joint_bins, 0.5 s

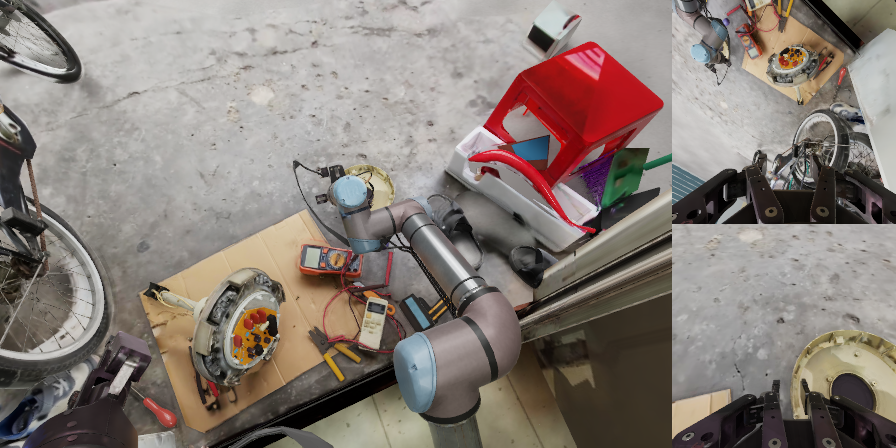R joints 95 -38 65 -145 -92 184, 885 -104 59, 47 1 -88, 2 -100 0, 27. L joints -82 -72 -61 -96 100 -35, 393 270 719, 62 26 -74, -64 72 -27, 57. Camera 302 50 1138, 41 -11 -91, -26 -97 0

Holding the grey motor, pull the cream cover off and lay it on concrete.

128 129 129 126 127 130 83 128 128 128 128 128 128 166
